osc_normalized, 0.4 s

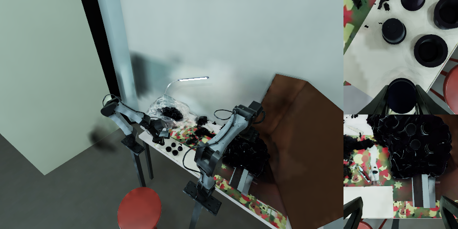R 279 -351 326, 49 1 -87, 1 -100 -1, 98. L 149 121 49, 29 -32 -90, -84 -54 -7, 33. Camera -382 -388 881, 63 49 -61, 62 -79 0

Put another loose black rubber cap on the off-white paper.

[0.000, 0.000, 0.000, 0.000, 0.000, 0.000, -1.00, -0.001, 0.001, -0.058, 0.003, -0.001, 0.005, 0.40]
